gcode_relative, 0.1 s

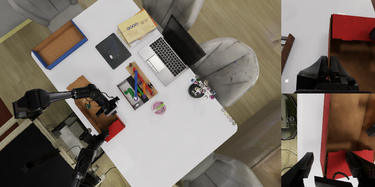R 255 -121 63, 26 14 -95, 95 10 28, 65. L 389 -59 46, -3 -66 -75, -100 0 4, 2. Camera 533 -142 1063, 6 7 -100, 77 -64 0

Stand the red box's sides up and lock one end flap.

T1 G91 G1 X0.0 Y-4.2 Z-0.5 A-1.4 B0.3 C4.6 S72.6
T2 G91 G1 X-0.2 Y0.3 Z0.2 A0.0 B0.0 C0.0 S0.0
